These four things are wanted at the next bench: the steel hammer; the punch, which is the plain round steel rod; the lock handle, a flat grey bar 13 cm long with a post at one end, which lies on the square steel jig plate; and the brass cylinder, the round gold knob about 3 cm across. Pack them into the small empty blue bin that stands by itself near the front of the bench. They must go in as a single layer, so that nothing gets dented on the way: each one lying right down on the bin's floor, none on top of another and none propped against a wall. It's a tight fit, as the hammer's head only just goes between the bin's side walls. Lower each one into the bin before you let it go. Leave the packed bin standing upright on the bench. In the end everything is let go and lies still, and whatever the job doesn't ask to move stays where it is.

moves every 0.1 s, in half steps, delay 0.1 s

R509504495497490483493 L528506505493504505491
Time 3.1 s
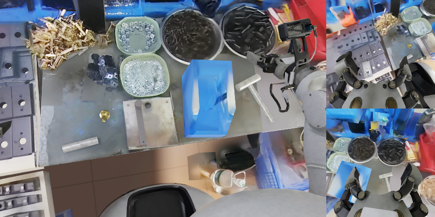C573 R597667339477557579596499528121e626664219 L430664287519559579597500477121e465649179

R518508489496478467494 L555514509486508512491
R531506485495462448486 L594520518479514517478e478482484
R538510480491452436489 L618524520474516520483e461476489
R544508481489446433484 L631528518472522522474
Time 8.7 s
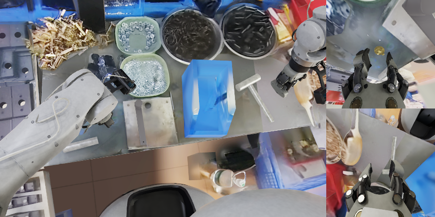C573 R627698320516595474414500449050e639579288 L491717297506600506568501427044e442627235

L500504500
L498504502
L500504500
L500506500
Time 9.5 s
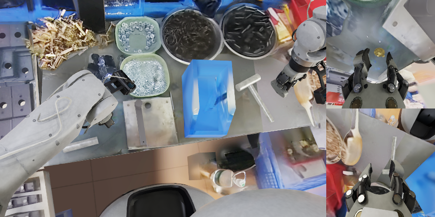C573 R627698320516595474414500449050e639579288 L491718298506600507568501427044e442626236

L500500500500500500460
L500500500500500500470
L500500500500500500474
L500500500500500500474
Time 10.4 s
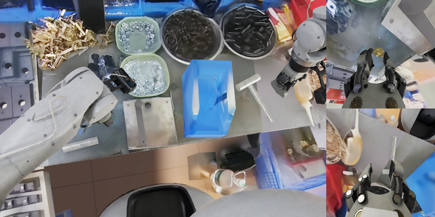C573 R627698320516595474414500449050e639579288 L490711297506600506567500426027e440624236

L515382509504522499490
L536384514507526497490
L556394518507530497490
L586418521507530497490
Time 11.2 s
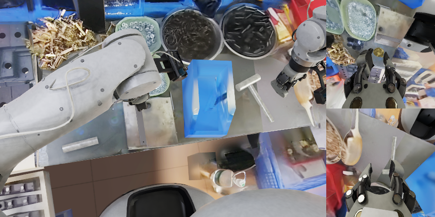C573 R627698320516595474414500449050e639579288 L516679303512599508537503407027e446614251

L620502520504522499490
L620504520504522499490e587486561
L620504520504522499490e592478558
L618502524504522501490
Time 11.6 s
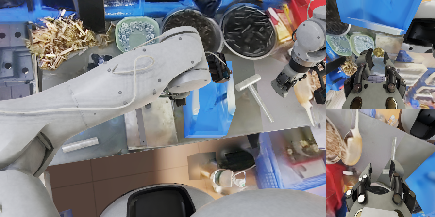C573 R627698320516595474414500449050e639579288 L541679307515599509521505402027e463614263

L618504522504522499490
L601502517504518499490
L579502513504514501490e573474523
L555502511502510500490e552470517
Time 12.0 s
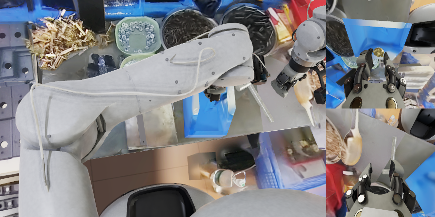C573 R627698320516595474414500449050e639579288 L563680311517598509508508401027e481612271

L535500510502506500490
L515500507
L506500501
hold
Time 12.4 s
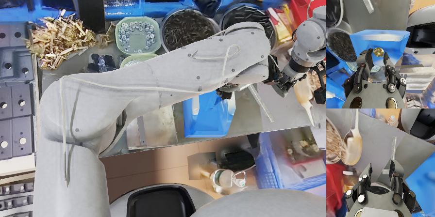C573 R627698320516595474414500449050e639579288 L569680312517598509504508400027e488609273

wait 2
L502526513510502500490
L502554525521502497490
L500550512514502498490
L499552508512502500490
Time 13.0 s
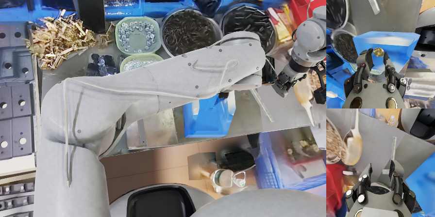C573 R627698320516595474414500449050e639579288 L570686316519597518503518402027e488611272

L503560521519500497490
L498550510512500500490
L499544506510500500490
L504542513513502498490
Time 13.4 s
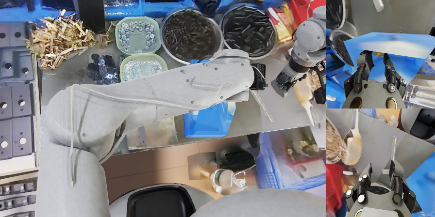C573 R627698320516595474414500449050e639579288 L570696320520594529503529404027e488616270

L499544506510502500490
L501534506508500499490
L503528505506500499490
L501524504506500499490
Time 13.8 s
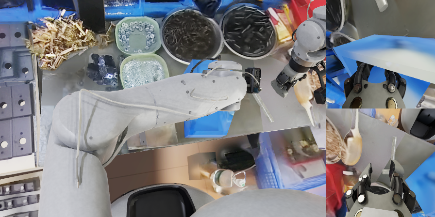C573 R627698320516595474414500449050e639579288 L570703322521591536503536407027e489619269

L502520502506500499490e502518490
L500518500e504518490
L502514498502500498490
L504512503
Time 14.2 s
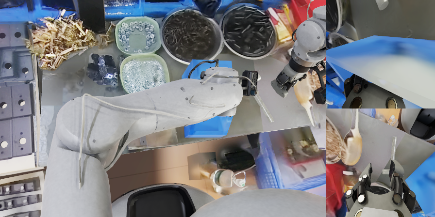C573 R627698320516595474414500449050e639579288 L570706323521589539502540408027e490622268

L502514500504500501490
L502514502
L502510498
L500504498
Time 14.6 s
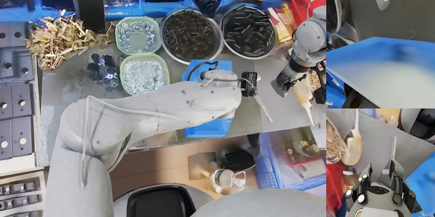C573 R627698320516595474414500449050e639579288 L571708324521588542502542409027e491623267

hold
hold
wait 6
L500502500502500498514
L500502498502500498507
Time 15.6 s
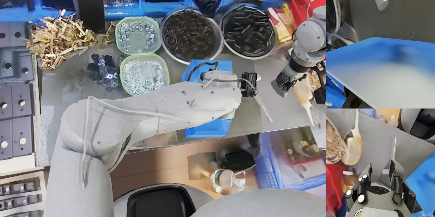C573 R627698320516595474414500449050e639579288 L571709324522588542502542409027e491623267

L499504496500500500505
L500504500
L499506504500500500488
L498508510500500500488
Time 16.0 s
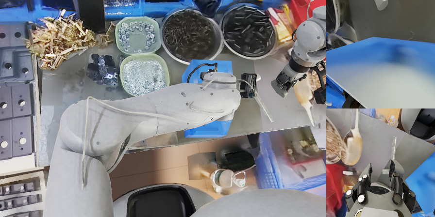C573 R627698320516595474414500449050e639579288 L571709324522588542502542410032e491623267

L500506512500500500480
L500506512500498500486
L501504508500498500492
hold
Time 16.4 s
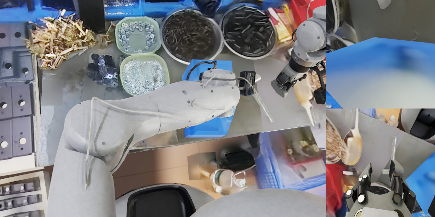C573 R627698320516595474414500449050e639579288 L571710325521588542503542409011e492623267

L497484491
L495468481
L497460481492500499500
L499462484484500501500
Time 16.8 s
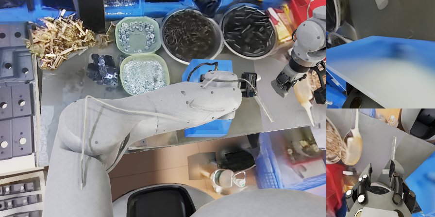C573 R627698320516595474414500449050e639579288 L570707322521589540502540408010e490622267

L497446483475498504500
L496430475469498505500
L497404483470510507500
L496390489474520508500e509452520
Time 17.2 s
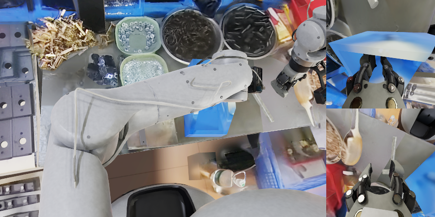C573 R627698320516595474414500449050e639579288 L568696316517597519500519402010e489617270

R488504500 L454410486480528509513e471456513
R476510498 L416442471480534509513
R458516497 L384474464482534509524
R448520497 L381488459485532506517
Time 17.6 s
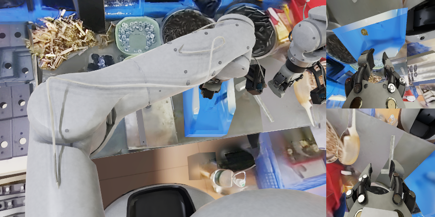C573 R624699319516595474414501449050e638580289 L557681309512599498476501403024e482608272

R450518498 L378496455485530504525e406460482
R460516497 L378496455486530502517e417408488
R472512497 L374496456487532502524
R480508499 L365494461493532505516
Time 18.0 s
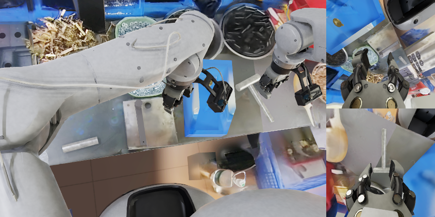C573 R615703319516595474414500449050e633582291 L535680299510598484454491412054e466596269

R490504500 L346492453493538503524e495314473
R496502499 L321492443489540502517e469358456
L311490433490542500525e433406438
L312492427490544498517e407446425
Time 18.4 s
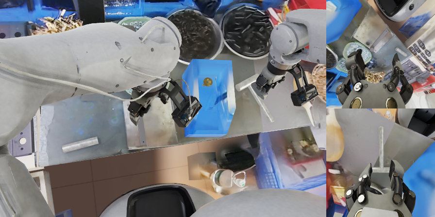C573 R613703319516595474414500449050e632583292 L515680293507598480436489424084e462572266

L334512429495544493523e409474428
L355530433500544490516e428482435
L384564444502546490518e454504462
L414588457504542490510
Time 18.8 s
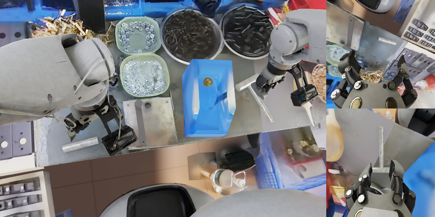C573 R613703319516595474414500449050e632583292 L485685282505597478414493449112e448566255

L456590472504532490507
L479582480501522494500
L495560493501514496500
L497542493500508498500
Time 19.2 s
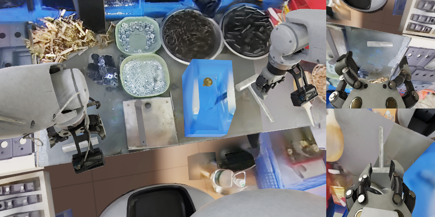C573 R613703319516595474414500449050e632583292 L476701278506598480405499468120e446573255

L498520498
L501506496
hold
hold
